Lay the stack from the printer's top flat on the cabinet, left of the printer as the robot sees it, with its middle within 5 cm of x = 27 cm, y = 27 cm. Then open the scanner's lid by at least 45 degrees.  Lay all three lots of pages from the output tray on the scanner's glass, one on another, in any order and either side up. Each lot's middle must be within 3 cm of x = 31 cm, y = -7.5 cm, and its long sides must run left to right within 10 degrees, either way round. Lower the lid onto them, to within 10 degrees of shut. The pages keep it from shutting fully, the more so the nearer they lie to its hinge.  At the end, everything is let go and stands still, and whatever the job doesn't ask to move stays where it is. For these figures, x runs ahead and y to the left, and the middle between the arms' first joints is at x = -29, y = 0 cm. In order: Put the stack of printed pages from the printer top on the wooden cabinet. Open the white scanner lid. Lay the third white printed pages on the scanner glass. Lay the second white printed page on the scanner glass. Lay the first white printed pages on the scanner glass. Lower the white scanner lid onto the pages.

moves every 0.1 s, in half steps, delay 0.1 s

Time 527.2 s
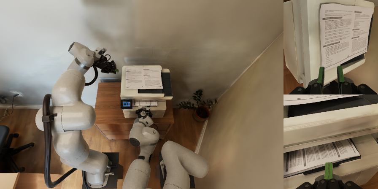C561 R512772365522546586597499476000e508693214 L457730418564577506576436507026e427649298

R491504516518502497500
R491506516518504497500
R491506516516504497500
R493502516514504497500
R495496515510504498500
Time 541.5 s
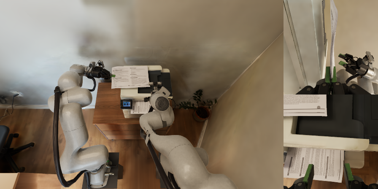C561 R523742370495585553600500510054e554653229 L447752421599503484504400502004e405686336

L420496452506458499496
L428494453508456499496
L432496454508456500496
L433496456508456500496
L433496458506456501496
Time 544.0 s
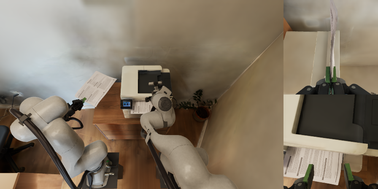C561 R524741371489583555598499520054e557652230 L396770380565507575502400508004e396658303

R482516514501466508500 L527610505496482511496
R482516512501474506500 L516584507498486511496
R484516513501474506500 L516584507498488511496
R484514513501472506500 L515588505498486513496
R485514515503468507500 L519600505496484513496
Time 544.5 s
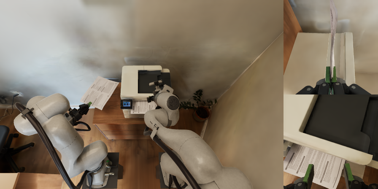C561 R524741373478581554593501537054e567650236 L401784378559510580503401511004e393663309

R486514513501476506500 L515584505496488511496
R484516513501474506500 L517588503496488511496
R485514515503472504500 L517592503496486513496
R485512519503468506500e550490560 L521604502496484513496
R487510519501476504500 L517586503496488511496
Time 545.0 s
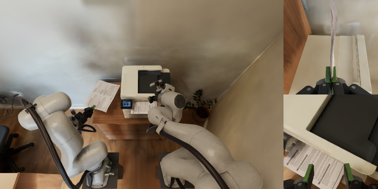C561 R523743374466579551585502553054e576649242 L407797377552514584504401514004e391670316

R488510523503476504500 L518590501496488511496
R486510525503472504500 L518594501496488511496
R486510525503468504500 L521598502496486511496
R487512527503462506500 L525600501496488511496
R485512529503456506500 L523598502498490511496
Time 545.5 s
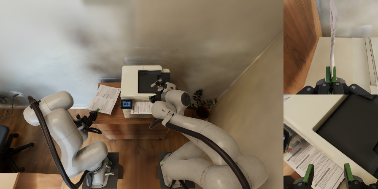C561 R522743376455576547574502568054e585649248 L412810374546518587505402518004e388679323

R486512531503452506500 L521594504498492509496
R486512533503450506500 L518592507500492508496
R486514533505448505500 L508572511498494511514
R484516534505448505500 L502556512496496511510
R480520532505450507500 L497544517487498515516
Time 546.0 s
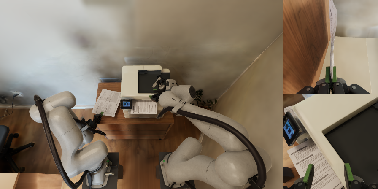C561 R521744379439572533548501587054e596651259 L417822373542522588506402521015e387687328

R475524531506452511500 L495540519475500519506
R467530529505454515500 L495538519468500522513
R462534527504456522500 L498530521464500523508
R456536527504458524500 L498522521463500521513
R454538525505458526500 L499518516461498520506
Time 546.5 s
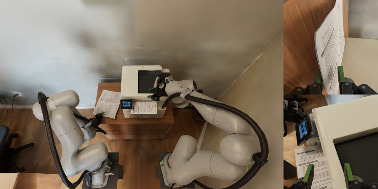C561 R514748381422561515520501598054e603655274 L416829374539541582517409537029e394683329

R453538523504462524500 L498516513461498520512
R455538523504464524500 L498516511461498520506
R463540521503476516500 L491508494472496513506
R471544520502486510500 L482500479483496509500
R477550517501494504500 L473490466493496503500
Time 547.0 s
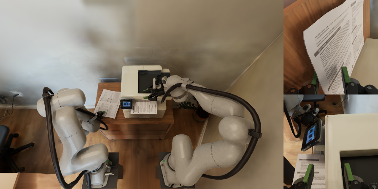C561 R506755382414550501501500600054e608662291 L417831374536560572526420554040e403675327

R481554516 L468482457496496501500
R490542520 L471466467497498496500
R496530521 L480454481499500492500
R502518522 L487448494500500492500
R506514523 L490452500502500491500
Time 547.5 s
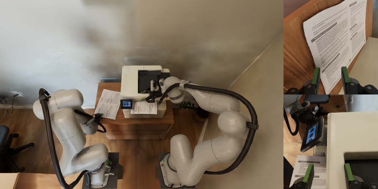C561 R502760382413548498499501600054e609665297 L414827368537560571523420556040e402671324

R506514523 L492460500501500494500
R508514523 L492466500501500494500
R506512519 L492470500
R502508512 L490472502501500496500
R501506506 L490474502501500496500
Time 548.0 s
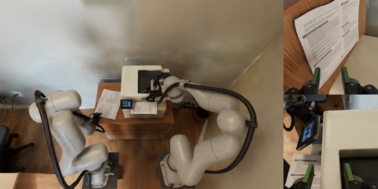C561 R503762384413549500500500600054e609666298 L414822367539559571521419555040e402666320

L490476502
L490482502
L491488504
L491490504
L491492506
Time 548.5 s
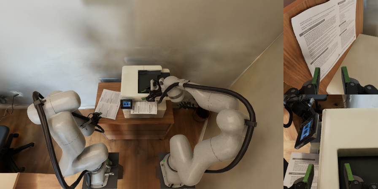C561 R503762385413550500499499600054e609666299 L414820367540558571520419555040e402665318

L493494503
L494496503
hold
hold
hold
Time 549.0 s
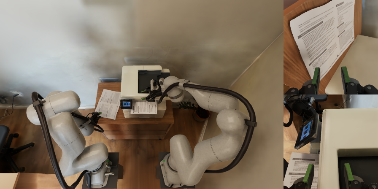C561 R503762385413550500499499600054e609666299 L413819367540557571519418555040e402664316

hold
R502498500498500500460 L506474489498504488500
R502498500498500500460 L512446477498506476500
R502498500500500500460 L513426473499506472500
R502498498500500500460 L516410468502506465500
R502498498500500500469 L524402467501506461500
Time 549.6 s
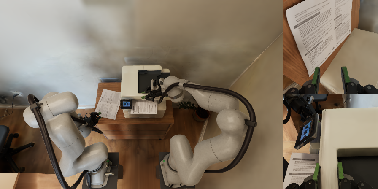C561 R503762385413550500500500600028e609666299 L414811364551553568511418556040e402660312

R502498498500500500471 L523418473500504465500
R502498498500500500471 L532430476491504465500
R502498498500500500471 L543438478483504463500
R500474502496500501490 L551448480476504460500
R501450508492500501490 L556458483472504459500
